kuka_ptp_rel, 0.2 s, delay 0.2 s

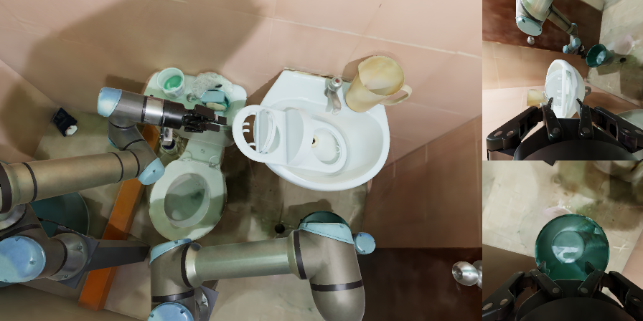R joints 27 -18 88 -160 -91 -3, 401 -730 356, -1 1 -100, 86 51 0, 88. L joints 58 -67 117 -201 -125 -72, 546 -140 933, 31 -86 -41, -13 39 -91, 52. Camera 244 -322 1660, 29 11 -95, 35 -94 0

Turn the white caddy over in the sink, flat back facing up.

R: GRIP(87.6)
L: PTP_REL {A1 -1.59, A2 2.73, A3 -2.51, A4 -0.68, A5 1.36, A6 -0.88}
L: GRIP(41.5)
